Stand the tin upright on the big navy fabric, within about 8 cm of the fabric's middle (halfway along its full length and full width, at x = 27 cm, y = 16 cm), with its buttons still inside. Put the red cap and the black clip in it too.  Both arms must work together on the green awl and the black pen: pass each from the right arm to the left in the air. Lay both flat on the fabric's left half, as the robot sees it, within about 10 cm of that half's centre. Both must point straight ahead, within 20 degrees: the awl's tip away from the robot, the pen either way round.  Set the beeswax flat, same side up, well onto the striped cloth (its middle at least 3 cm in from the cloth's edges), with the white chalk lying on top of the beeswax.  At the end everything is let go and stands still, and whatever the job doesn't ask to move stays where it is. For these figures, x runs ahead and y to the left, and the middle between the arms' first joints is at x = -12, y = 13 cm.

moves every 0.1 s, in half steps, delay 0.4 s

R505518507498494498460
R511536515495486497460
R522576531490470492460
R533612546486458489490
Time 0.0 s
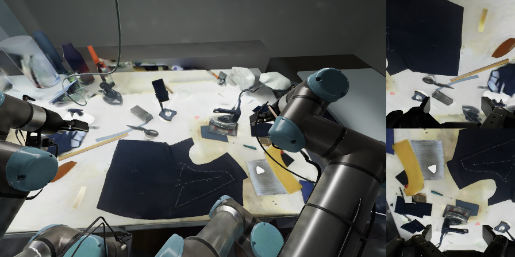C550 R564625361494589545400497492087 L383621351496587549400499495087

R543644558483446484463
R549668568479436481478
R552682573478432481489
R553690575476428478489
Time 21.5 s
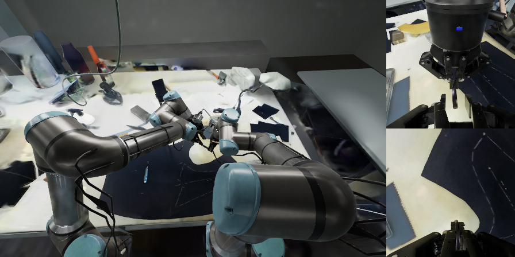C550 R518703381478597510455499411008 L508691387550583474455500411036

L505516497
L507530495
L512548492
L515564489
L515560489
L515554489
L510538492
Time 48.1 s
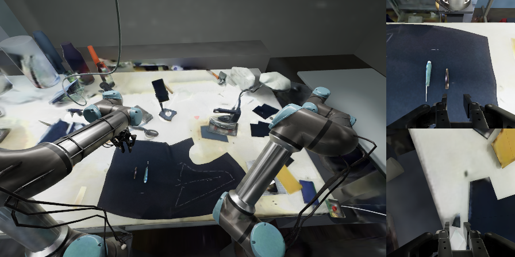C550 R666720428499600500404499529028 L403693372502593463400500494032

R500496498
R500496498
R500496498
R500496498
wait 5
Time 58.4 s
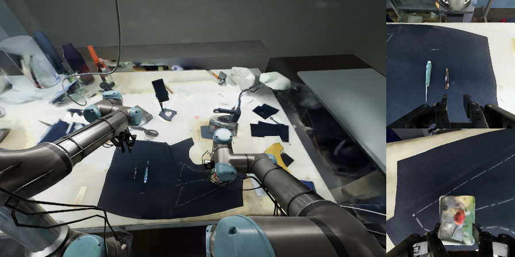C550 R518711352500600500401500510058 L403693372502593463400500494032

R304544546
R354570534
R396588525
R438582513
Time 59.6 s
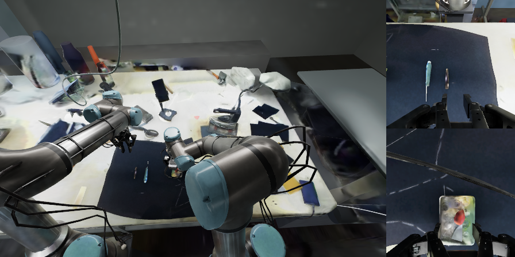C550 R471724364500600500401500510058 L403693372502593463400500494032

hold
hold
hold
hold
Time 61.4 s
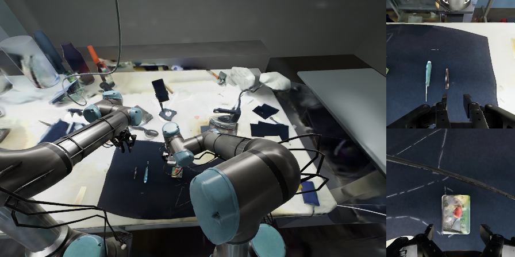C550 R471711364500600500401500510081 L403693372502593463400500494032

R500472500
R500486500
R500494500
hold
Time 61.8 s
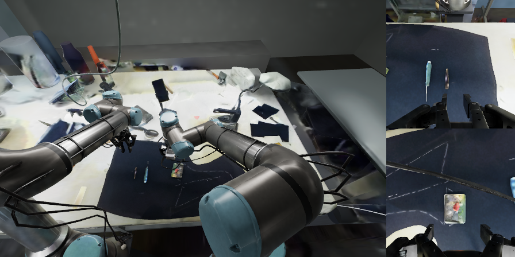C550 R471698363500600500401500510081 L403693372502593463400500494032

R500504500
R500506500
R500506500
R500506500
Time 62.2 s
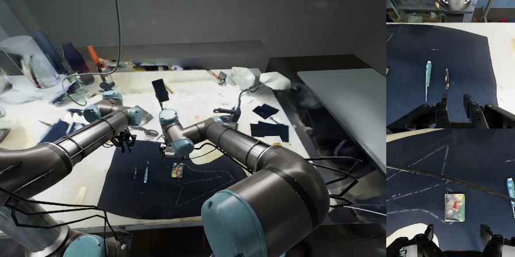C550 R471695363500600500401500510081 L403693372502593463400500494032

R500506500
R500504500
hold
hold
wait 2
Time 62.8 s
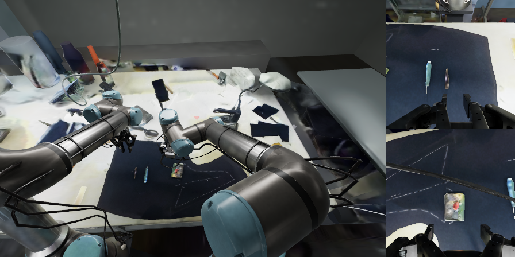C550 R471696363500600500401500510081 L403693372502593463400500494032

hold
hold
hold
hold
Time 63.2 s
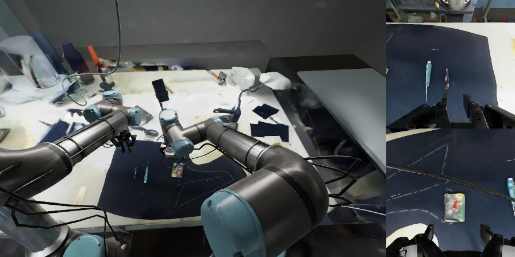C550 R471696363500600500401500510081 L403693372502593463400500494032

hold
hold
hold
hold
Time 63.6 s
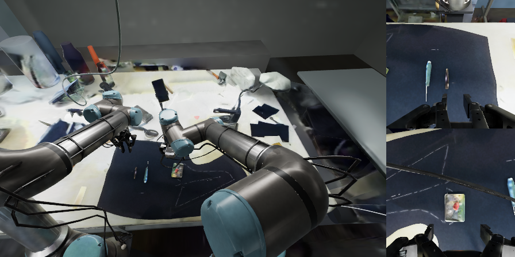C550 R471696363500600500401500510081 L403693372502593463400500494032

hold
hold
hold
hold
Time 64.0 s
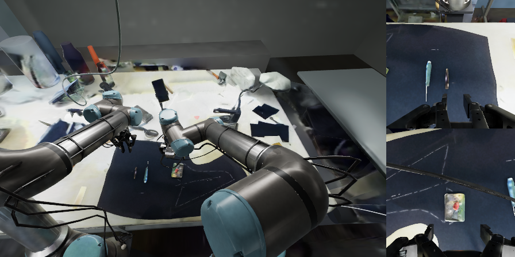C550 R471696363500600500401500510081 L403693372502593463400500494032

done
